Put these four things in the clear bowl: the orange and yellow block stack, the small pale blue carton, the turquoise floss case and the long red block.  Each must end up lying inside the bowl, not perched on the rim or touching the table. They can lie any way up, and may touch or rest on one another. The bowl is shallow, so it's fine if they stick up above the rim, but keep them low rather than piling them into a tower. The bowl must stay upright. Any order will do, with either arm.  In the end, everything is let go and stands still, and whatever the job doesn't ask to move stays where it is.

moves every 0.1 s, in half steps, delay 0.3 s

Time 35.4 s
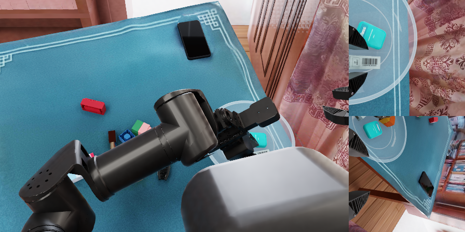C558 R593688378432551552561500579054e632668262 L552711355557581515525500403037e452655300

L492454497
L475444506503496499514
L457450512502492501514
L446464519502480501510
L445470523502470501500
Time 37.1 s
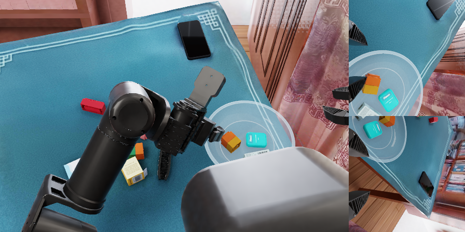C558 R593688378432551552561500579054e632668262 L518695367530581551585501448050e451667290

L452500517500464500500
L452504515501462498500
L452502517500462500500e476496491
L452502515498462499500e471488498
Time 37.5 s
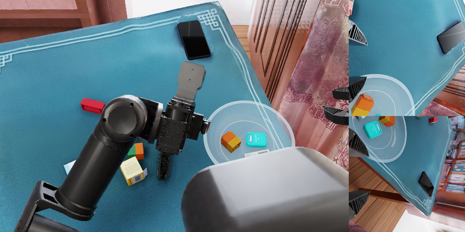C558 R593688378432551552561500579054e632668262 L508696371515581556597500474050e447668287

L447498517501464503500
L454500515499464502500
L453502517500462500500
L446500519501462503500
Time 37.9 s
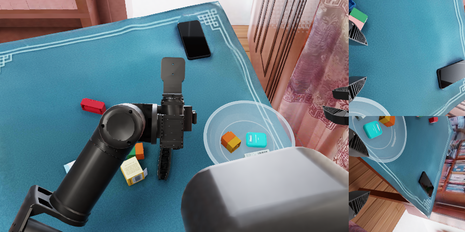C558 R593688378432551552561500579054e632668262 L497696375498581558600500503050e443666286

L447500517499464504500e438414535
L446498519501464504500
L444498520501464504500
L445500516499464504500
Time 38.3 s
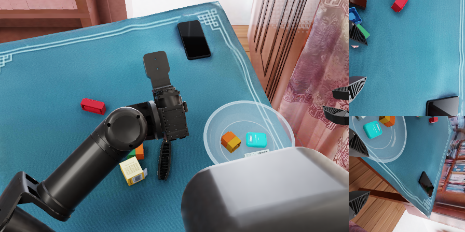C558 R593688378432551552561500579054e632668262 L486696379481582554594499535050e435655291

L442496520501462504500
L444498520501462504500
L448500520501462504500
L446498519501462503500
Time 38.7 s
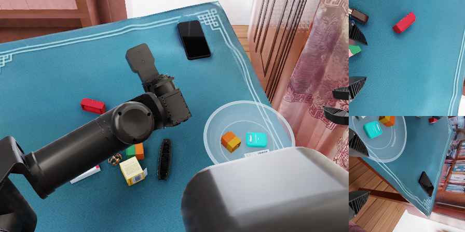C558 R593688378432551552561500579054e632668262 L477696382468582547582499557050e432642297

L446498521501464503500
L446500519499462502500
L449504518499462502500e535470525
L446502519501462503500
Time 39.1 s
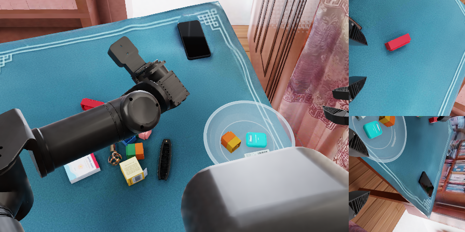C558 R593688378432551552561500579054e632668262 L466696386456582537563499577050e436632303

L444504520501462503500
L447510517499466502500
L464508512499478502500
L472512507498488499500e518486509
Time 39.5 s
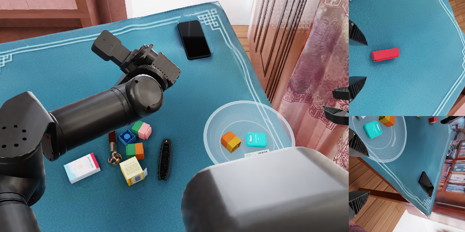C558 R593688378432551552561500579054e632668262 L456697390447582523539500592050e442629307

L476516506498492499500e513484507
L471506509501494503500
L479510505500494500500
L486512503
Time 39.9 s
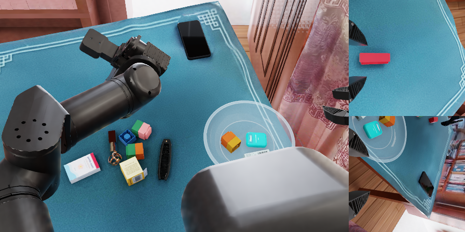C558 R593688378432551552561500579054e632668262 L449700392445582516528500596050e447628309

L493512502
L498514499e509492505
L498516499e509490505
L493508502
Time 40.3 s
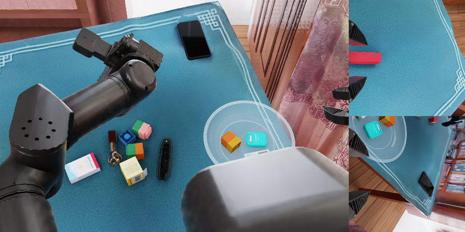C558 R593688378432551552561500579054e632668262 L446702393445582515526500597050e449628310

L494510500
L496508499
L499506497
L501502498
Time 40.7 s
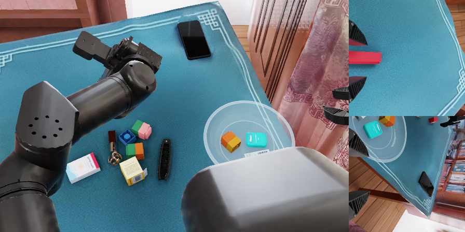C558 R593688378432551552561500579054e632668262 L445704394445582515526500597050e449627310

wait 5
L494518498
L489532496499502502500
L491526495
L492520499
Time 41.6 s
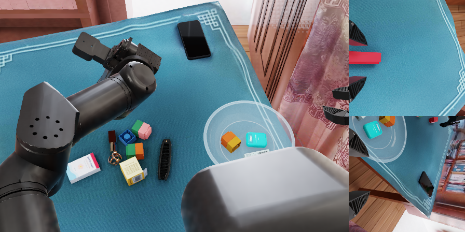C558 R593688378432551552561500579054e632668262 L445705394445582515526500597050e450628310

L490518503
L492520499
L496516501
L497512503
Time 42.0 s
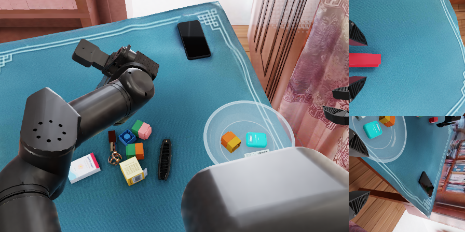C558 R593688378432551552561500579054e632668262 L443711393444582515526501596050e450631310

L497510503
L495512502
L495512502
L496510501
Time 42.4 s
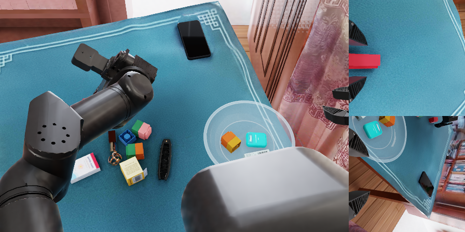C558 R593688378432551552561500579054e632668262 L443713393444582515527501596050e451633309

L497506501500500500463
L499502502500500500463
L502500501500500500472
L502500501500500500489
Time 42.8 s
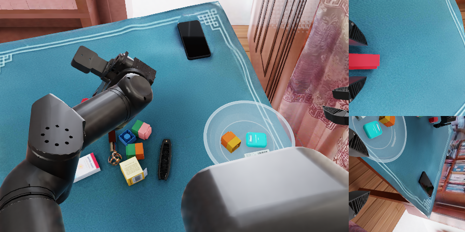C558 R593688378432551552561500579054e632668262 L442715393444582515526501596033e451634309

L502500501500500500491
L502500501500500500491
L500500500500500500491
hold
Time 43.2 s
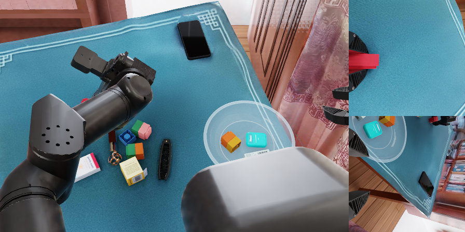C558 R593688378432551552561500579054e632668262 L442715393444582515527501596023e451634309

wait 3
L500478500
L500456500
L508438503502502501490
L521434501502506501490
L540444500502518501490
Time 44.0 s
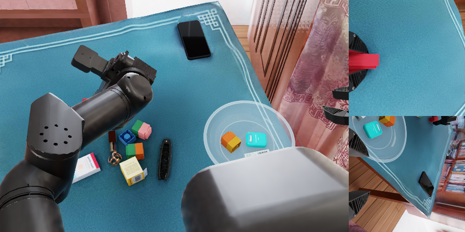C558 R593688378432551552561500579054e632668262 L442711393444582514526501596023e450631309

L553456500504528501490
L559470496503534503490
L558478493503538503490
L558484493501540503490
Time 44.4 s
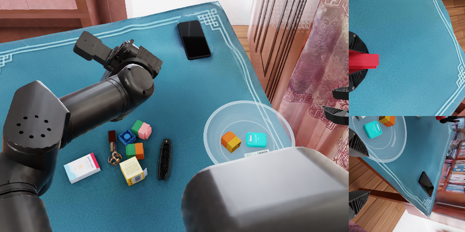C558 R593688378432551552561500579054e632668262 L451700392446581523540500592023e444624309

L558488493501538503490e486468497
L560490494503538503490e491470497
L560490494502540505490
L560494494503538503490
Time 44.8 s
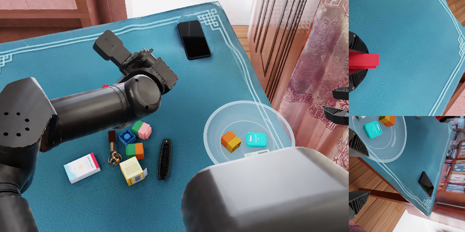C558 R593688378432551552561500579054e632668262 L461697391452580537561500579023e440619308

L560494494504538501490
L558498491504538501490
L558498491503538503490
L558498491503538503490
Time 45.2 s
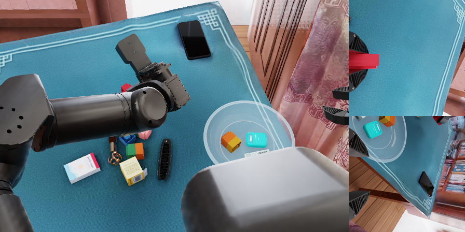C558 R593688378432551552561500579054e632668262 L476696390465578552583500556023e438615307

L560496494504538501490e487504493
L558498493504538501490e486510493
L561500490503536499490
L561500490502538501490
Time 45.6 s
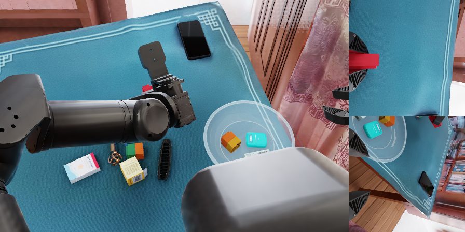C558 R593688378432551552561500579054e632668262 L488696388480576562595500531023e437613306

L560496492504538501490
L560496492504538499490e496506499
L561498490504538499490e494510498
L558500491504536499490
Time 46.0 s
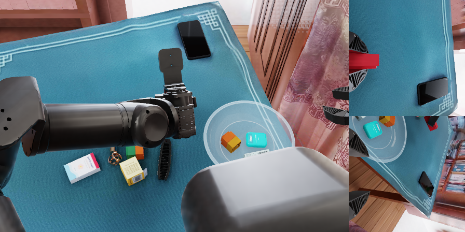C558 R593688378432551552561500579054e632668262 L499696387495575566600500507023e436613306

L560500492504538499490
L560500492504538499490
L555498494504536501490
L557500495504536501490e507512505
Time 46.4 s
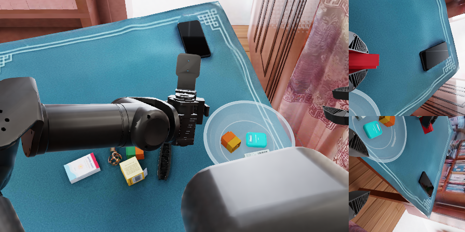C558 R593688378432551552561500579054e632668262 L514696384518572567597499475023e436613306

L556500497504536499490e505520504
L558506493501536496490
L560506494503536497490
L557510495504536499490
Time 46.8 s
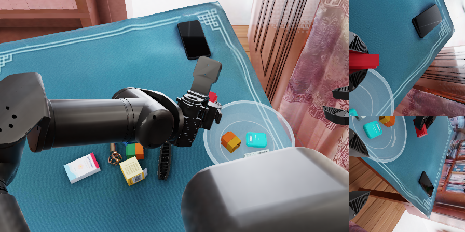C558 R593688378432551552561500579054e632668262 L527697382536571561586500449023e439613307

L555514494504536499490e521524507
L551522495503528499490e523538508
L548528496499518497490
L536522496501514498490
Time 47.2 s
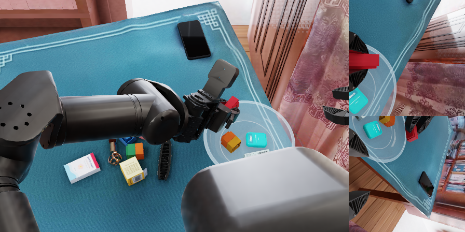C558 R593688378432551552561500579054e632668262 L538698380551569552571501429023e443616309

L517524500502506501490
L506528502e505538498
L509528499e501542496
L506520500
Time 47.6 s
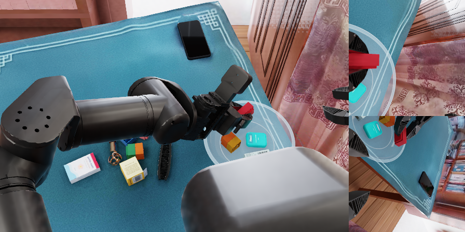C558 R593688378432551552561500579054e632668262 L545703380557568546564500423023e447621310

L504514501
L503510503
L501512503
L499514502e496528492
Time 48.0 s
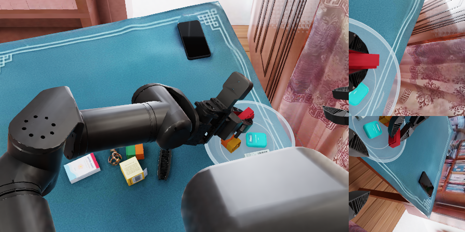C558 R593688378432551552561500579054e632668262 L546708379556568546564500423023e448627310

L500514500e496530492
L500510500
L499504502
hold
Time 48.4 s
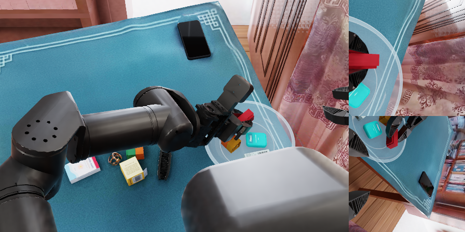C558 R593688378432551552561500579054e632668262 L546711379556568546563500423023e448630309

hold
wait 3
L502498501500502500515
L502496501500502500515
L499498502500500500512
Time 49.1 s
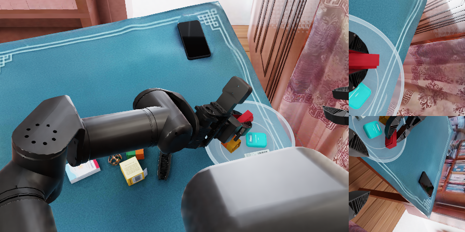C558 R593688378432551552561500579054e632668262 L546712379556568546563500423023e448631309

L500498500500500500505
hold
hold
hold
